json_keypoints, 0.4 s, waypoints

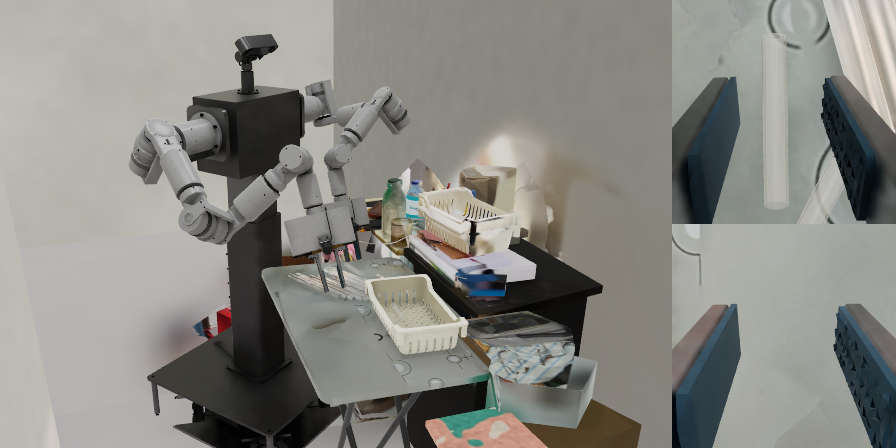R 564 -345 169, 45 -20 -87, -66 -73 -17, 34. L 356 64 52, 36 -17 -91, -42 -91 1, 32. Camera 1381 -1537 856, -53 78 -34, 83 56 0
{"right": {"points": [510.0, -320.4, 273.8, 581.6, -324.8, 173.8, 545.5, -364.3, 164.5]}, "left": {"points": [312.2, 84.6, 161.6, 345.0, 39.8, 52.0, 366.8, 87.4, 51.6]}}

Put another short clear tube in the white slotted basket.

{"right": {"points": [510.1, -320.3, 273.9, 581.7, -324.6, 174.0, 545.5, -364.3, 164.6]}, "left": {"points": [315.1, 83.9, 158.4, 348.5, 39.4, 48.9, 370.2, 86.7, 48.7]}}
